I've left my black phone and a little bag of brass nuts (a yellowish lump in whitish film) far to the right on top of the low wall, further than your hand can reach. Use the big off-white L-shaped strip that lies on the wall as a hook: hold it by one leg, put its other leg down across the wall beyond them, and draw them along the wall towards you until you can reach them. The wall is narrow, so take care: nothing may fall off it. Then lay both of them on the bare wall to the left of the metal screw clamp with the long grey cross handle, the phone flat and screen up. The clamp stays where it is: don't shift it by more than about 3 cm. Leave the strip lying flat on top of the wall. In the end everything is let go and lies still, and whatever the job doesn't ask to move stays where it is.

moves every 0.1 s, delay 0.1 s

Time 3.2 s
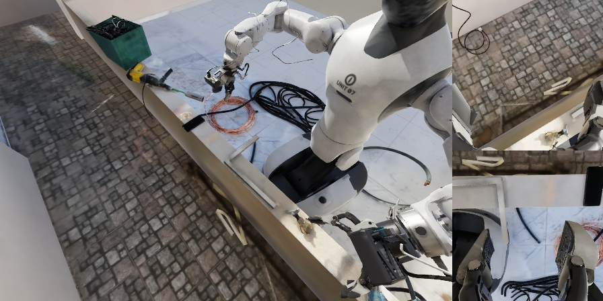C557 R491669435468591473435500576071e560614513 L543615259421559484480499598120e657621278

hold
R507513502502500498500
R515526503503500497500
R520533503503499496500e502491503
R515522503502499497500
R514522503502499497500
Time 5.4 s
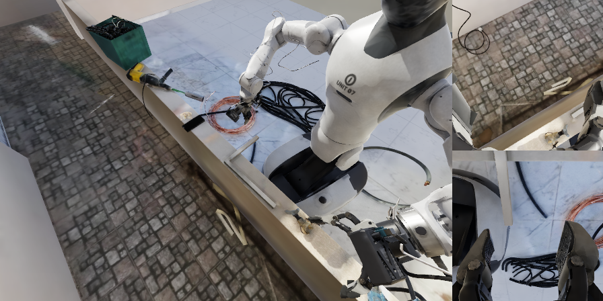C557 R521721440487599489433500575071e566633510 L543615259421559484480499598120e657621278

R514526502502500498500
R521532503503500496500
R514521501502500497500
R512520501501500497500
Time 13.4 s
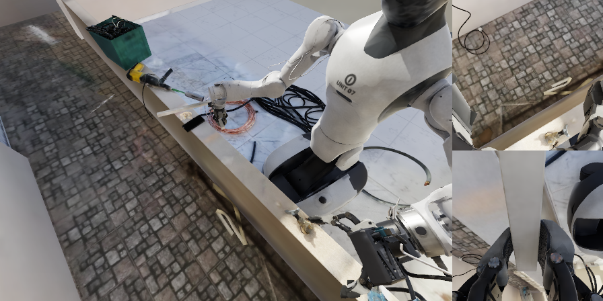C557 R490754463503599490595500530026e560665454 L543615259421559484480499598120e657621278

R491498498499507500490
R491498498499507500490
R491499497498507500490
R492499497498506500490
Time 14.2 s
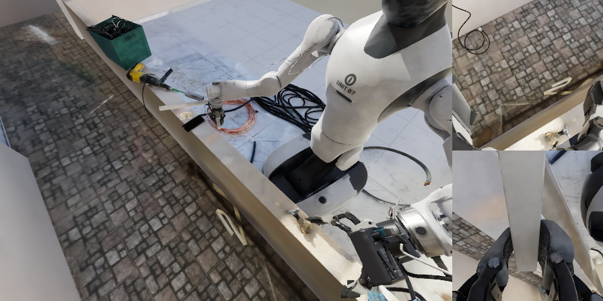C557 R486754463503599489598500518026e554661450 L543615259421559484480499598120e657621278

R498499499
R498499498
R498499498
R499499499
hold
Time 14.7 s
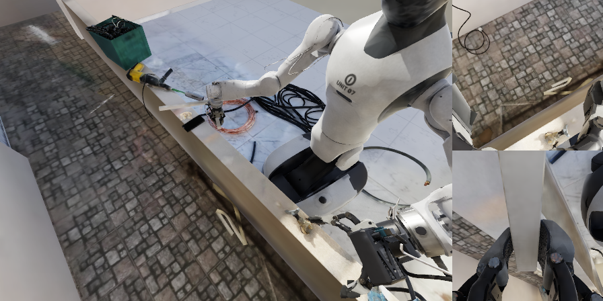C557 R486754463502599488598500518026e554661451 L543615259421559484480499598120e657621278

hold
R507508506497500499490
R513516512494500498490
R514523512496500498490
R510525507
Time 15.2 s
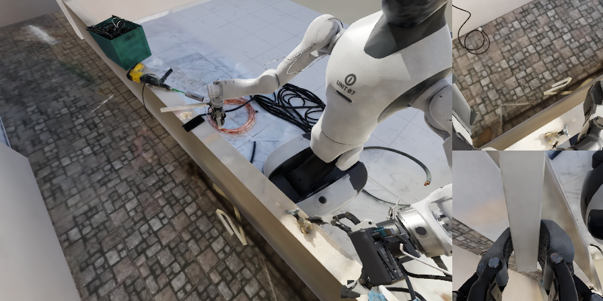C557 R489759467503599484598500518026e553661454 L543615259421559484480499598120e657621278

R517516506500494499490
R526506512500488499490e519515495
R532505522503485499490e527520494
R532505520502487500490
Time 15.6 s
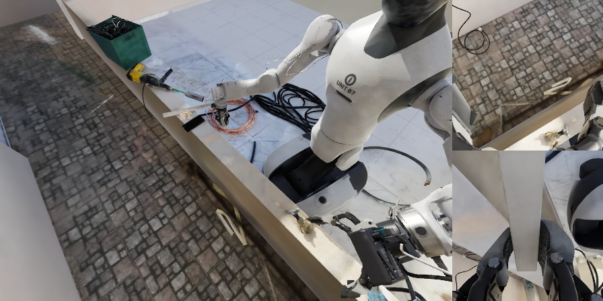C557 R496763470506599484595499530026e556663457 L543615259421559484480499598120e657621278

R529505525502486500490
R528506529502485499490
R525505532502484500490
R525505531502484500490
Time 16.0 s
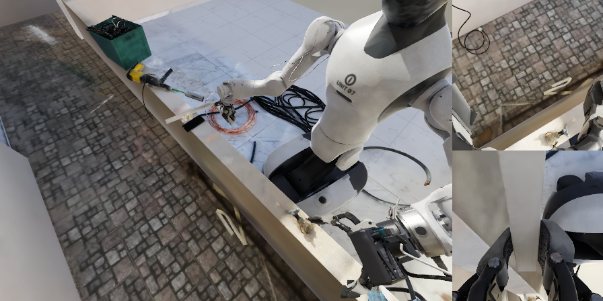C557 R506765479508599487586500550026e565668459 L543615259421559484480499598120e657621278

R527504520502487500490
R528503508501490499490
R528503490500494499490
R527502478
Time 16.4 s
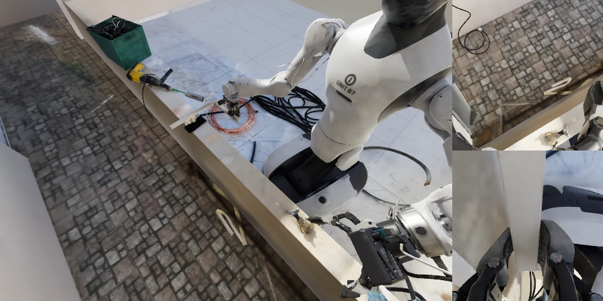C557 R516765486509599490577499564026e574672461 L543615259421559484480499598120e657621278

R527502473
R526502474
R524502476
R521501479499500498490e523503494
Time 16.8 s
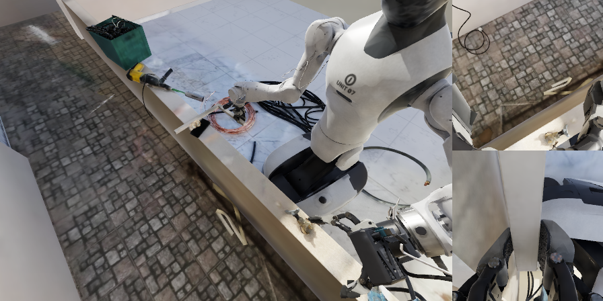C557 R525766476509599491576499565026e585675454 L543615259421559484480499598120e657621278

R518501483e519502498
R512502492
R511502491
R511501490
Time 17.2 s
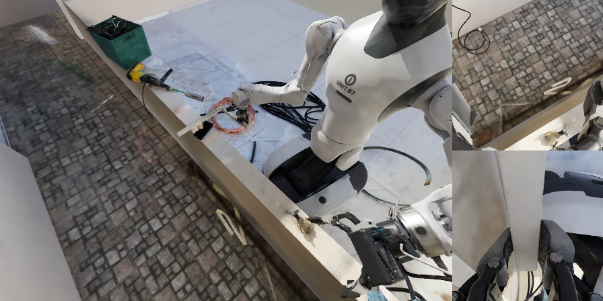C557 R529766471510599490576499565026e591676452 L543615259421559484480499598120e657621278

R511502489
R509502491
R509501493
R509501493
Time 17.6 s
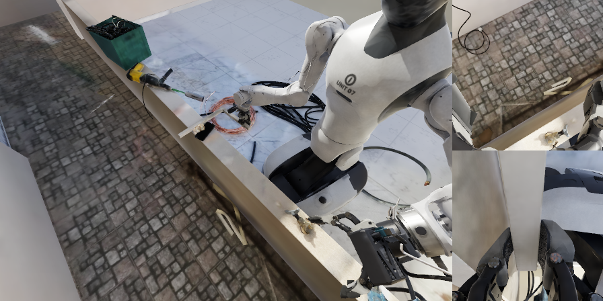C557 R532766468510599490576499565026e595676450 L543615259421559484480499598120e657621278

R509501493
R508501493e508500503
R506501495e506500505
R504502499
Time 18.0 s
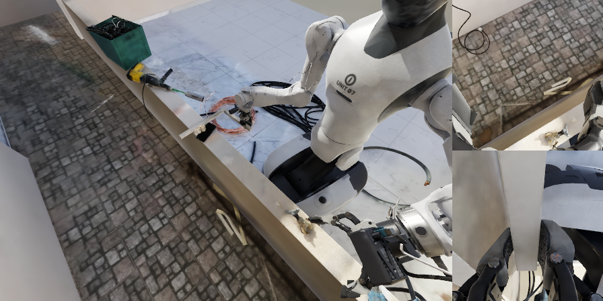C557 R534766466510599490577499564026e597676449 L543615259421559484480499598120e657621278

R503502500
R503501499
R503501499
R503501499
R503501499
R503501499
R502501499
R502501499
R502501499
R502501499
R502501499
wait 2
R512500495500497500490
R522500490499494500490
R527500488499493499490
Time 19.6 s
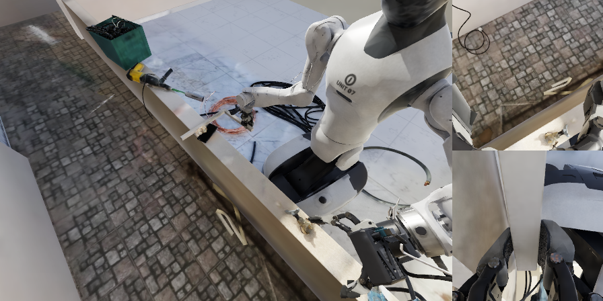C557 R539766463511599490573499568026e601676449 L543615259421559484480499598120e657621278

R526500489500493500490
R525500489500492500490
R525500490500493500490e527496506
R525499490500493501490e528495509
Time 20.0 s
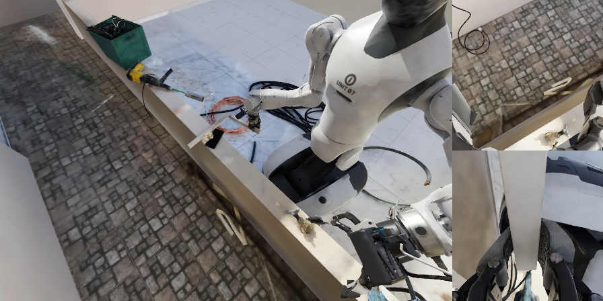C557 R548766459513599490567499574026e610675447 L543615259421559484480499598120e657621278

R526499492501492501490
R507487501502495503490
R487474512504499506490
R473478516504496507490e498501523
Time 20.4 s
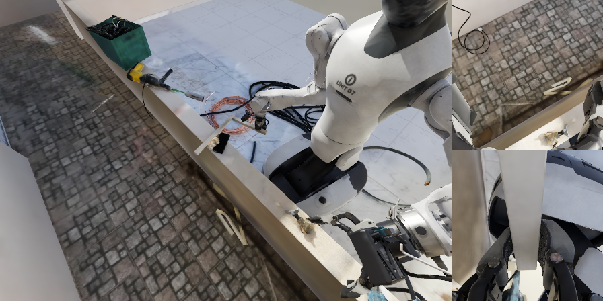C557 R556763457512599492561499579026e619673450 L543615259421559484480499598120e657621278

R472488511502492505490e490503528
R473496511502485503490
R471499507500482503490
R465498506500481503490
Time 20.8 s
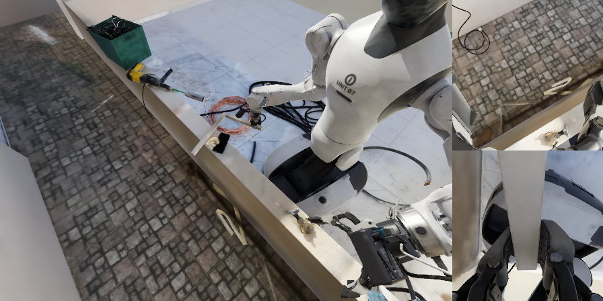C557 R547760461508600496548500588026e615674458 L543615259421559484480499598120e657621278

R461498507500481503490
R459498507500481504490e466500525
R459498507500481504490e466498525
R460499509501480503490
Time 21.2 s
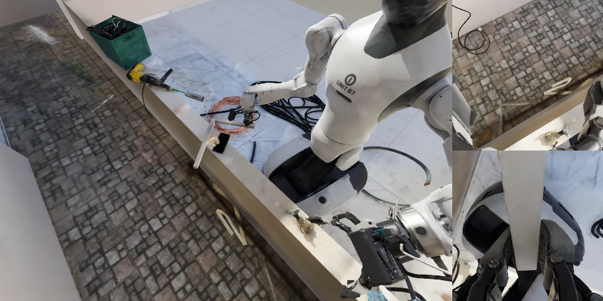C557 R532760464507600497517502599026e602675467 L543615259421559484480499598120e657621278

R459499507501481503490
R458498507500481504490
R458497506499481504490
R459497507500482503490e463490514
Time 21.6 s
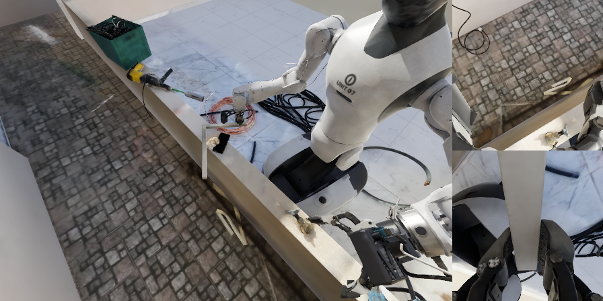C557 R519761467505600498487502599026e589673473 L543615259421559484480499598120e657621278

R459497506500482503490e462488513
R473497506501489503490
R475497503500491503490
R474498502499488502490
